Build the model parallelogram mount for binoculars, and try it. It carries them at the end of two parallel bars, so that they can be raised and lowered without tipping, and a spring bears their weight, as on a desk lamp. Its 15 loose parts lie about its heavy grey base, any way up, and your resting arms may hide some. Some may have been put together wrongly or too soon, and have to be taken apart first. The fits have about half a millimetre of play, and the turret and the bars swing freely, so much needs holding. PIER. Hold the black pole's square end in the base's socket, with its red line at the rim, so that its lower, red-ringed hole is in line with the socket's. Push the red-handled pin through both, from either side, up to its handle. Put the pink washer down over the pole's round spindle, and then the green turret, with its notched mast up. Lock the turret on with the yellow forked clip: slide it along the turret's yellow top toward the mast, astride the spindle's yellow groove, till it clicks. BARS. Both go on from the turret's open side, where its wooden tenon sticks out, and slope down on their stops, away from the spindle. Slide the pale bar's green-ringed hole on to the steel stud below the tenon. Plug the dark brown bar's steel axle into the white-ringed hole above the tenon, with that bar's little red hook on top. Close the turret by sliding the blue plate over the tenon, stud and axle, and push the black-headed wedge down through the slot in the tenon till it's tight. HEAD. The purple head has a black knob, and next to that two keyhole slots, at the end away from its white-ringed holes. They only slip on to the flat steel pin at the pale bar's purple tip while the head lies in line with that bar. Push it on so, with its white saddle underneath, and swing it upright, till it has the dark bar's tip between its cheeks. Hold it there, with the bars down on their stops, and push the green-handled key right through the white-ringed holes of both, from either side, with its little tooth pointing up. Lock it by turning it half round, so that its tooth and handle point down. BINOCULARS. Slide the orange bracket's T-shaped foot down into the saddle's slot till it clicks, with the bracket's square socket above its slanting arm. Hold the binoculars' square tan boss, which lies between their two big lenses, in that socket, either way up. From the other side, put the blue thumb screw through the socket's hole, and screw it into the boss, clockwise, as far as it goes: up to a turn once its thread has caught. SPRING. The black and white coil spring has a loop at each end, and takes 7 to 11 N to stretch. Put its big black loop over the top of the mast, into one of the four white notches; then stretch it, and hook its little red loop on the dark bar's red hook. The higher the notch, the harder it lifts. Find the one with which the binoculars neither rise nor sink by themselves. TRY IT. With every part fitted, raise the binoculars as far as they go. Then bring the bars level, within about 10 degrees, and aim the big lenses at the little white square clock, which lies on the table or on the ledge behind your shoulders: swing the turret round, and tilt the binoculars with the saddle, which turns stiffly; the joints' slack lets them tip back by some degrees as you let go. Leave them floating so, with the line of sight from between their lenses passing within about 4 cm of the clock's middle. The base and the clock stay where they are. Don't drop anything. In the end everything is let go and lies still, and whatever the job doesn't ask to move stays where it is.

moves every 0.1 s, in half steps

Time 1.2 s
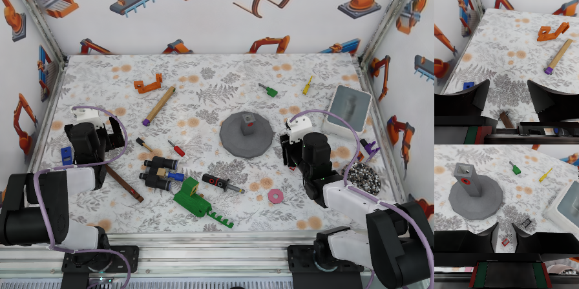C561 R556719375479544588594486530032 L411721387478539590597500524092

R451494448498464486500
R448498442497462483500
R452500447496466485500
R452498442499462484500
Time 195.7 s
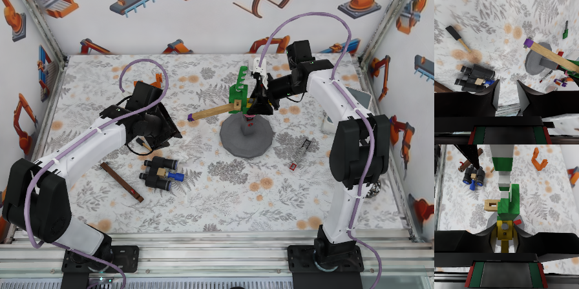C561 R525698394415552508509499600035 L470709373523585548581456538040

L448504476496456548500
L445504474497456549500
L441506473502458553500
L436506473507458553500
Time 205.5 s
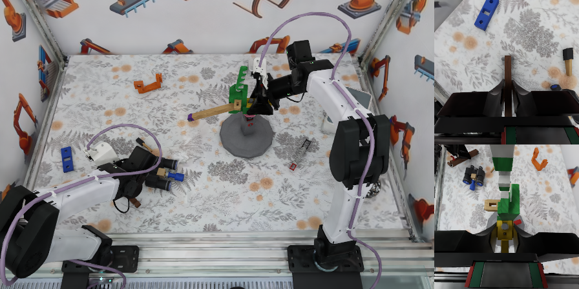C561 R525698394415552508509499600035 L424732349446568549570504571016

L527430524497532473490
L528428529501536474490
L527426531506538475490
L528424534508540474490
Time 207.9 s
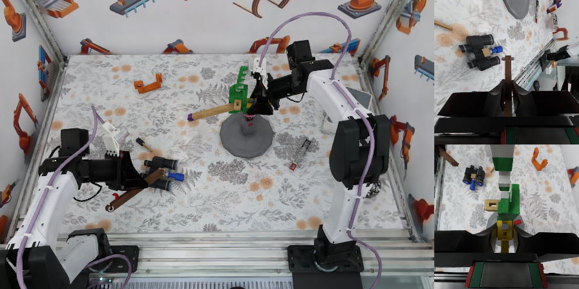C561 R525698394415552508509499600035 L454709339576557532565436459016

L530440572576540489490
L533440572578540489490
L537440572580540490490
L539440574581538488490
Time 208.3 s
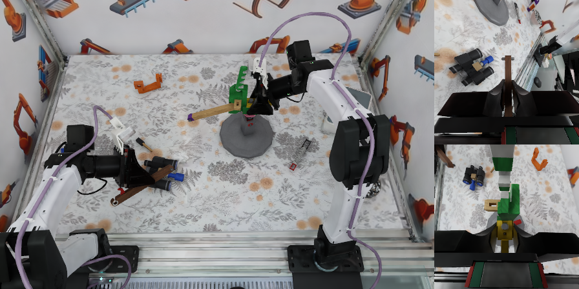C561 R525698394415552508509499600035 L460706341587543525549438439016

L543440579581536488490
L546440581582536487490
L551440587584534485490
L556438591585532484490
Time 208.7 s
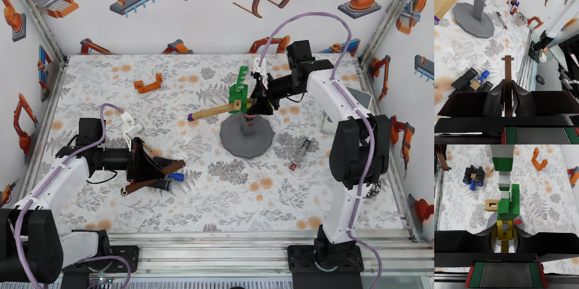C561 R525698394415552508509499600035 L466704344593532516532444423016

L565436596585532484490
L570432602586530482490
L573430609586526482490
L574430610581524481490
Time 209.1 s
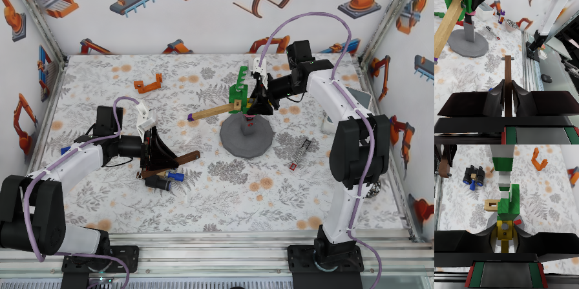C561 R525698394415552508509499600035 L477701352598520503511459410016

L568430606576518482490
L569430607570514483490
L568430606567510484490
L573430609562510485490
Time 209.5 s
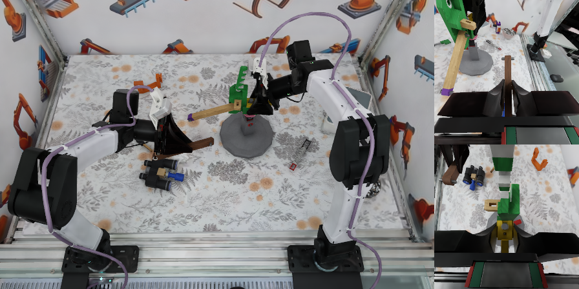C561 R525698394415552508509499600035 L487698363599513495498473404016

L555436589555504487490
L553436588550502488490
L555440585545500488490
L560440593544500489490
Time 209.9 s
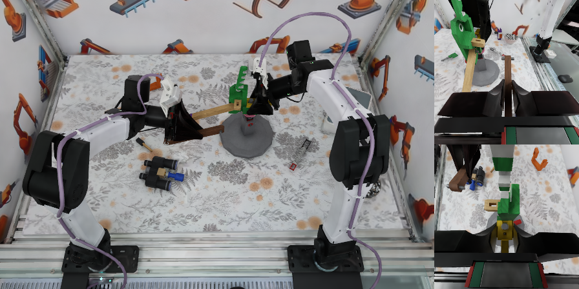C561 R525698394415552508509499600035 L494695371599510491493481402016

L555442585541498490490
L547442576540496491490
L541444570537494492490
L536448564537494492490
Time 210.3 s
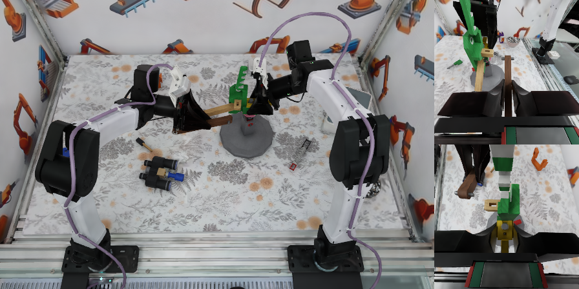C561 R525698394415552508509499600035 L499693377599509488490484402016

L532452559535492492490
L532454556533492494490
L530452555533492494490
L532452556533492494490
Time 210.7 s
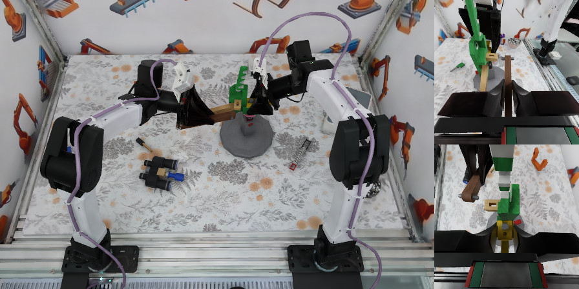C561 R525698394415552508509499600035 L501691380599509488489486402016

L528456554532490493490
L526462550529490493490
L522464545529490493490
L522458545533490494490
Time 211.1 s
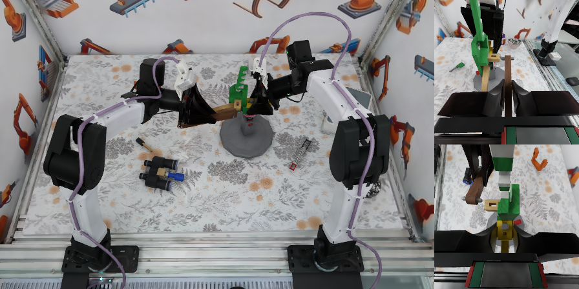C561 R525698394415552508509499600035 L502692381599509487489484402016

L521454544536490494490
L521454544536490494490
L519458543533490494490
L517462541531490495490
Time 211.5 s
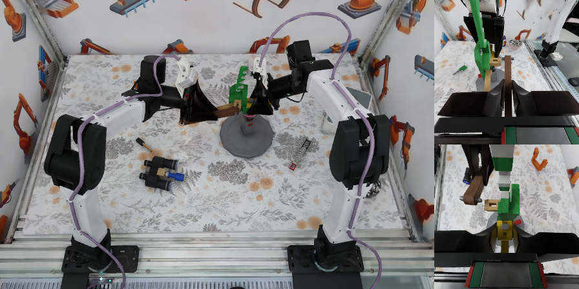C561 R525698394415552508509499600035 L503689383599508488489489401016

L512472535528490495490
L507482529522492496490
L503490519517494497490
L504492512511496498490
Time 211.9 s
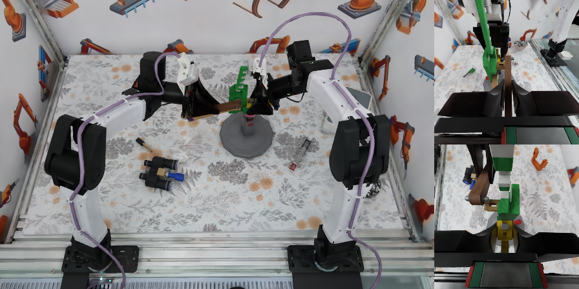C561 R525698394415552508509499600035 L504687386599508492493497400016

L503494507508498499490
L500496503
hold
hold
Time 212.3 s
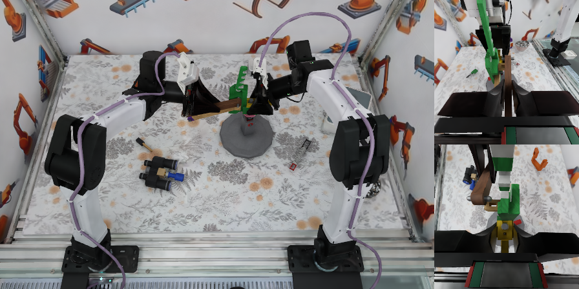C561 R525698394415552508509499600035 L504687387599508493493499400016

hold
L499498504
L499498512
L500498514497502500490
